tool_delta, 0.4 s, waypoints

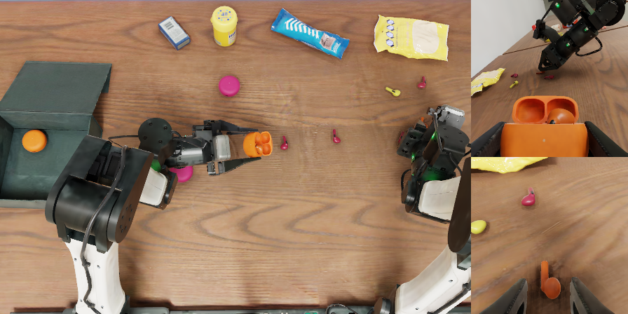R 416 872 371, 31 51 80, 93 0 -37, 29. L 37 779 294, 99 0 10, 10 25 -96, 49. Camera 906, 1 94 33, 100 -1 0

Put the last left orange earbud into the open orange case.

R487502518502499499501 L499498499500500500489
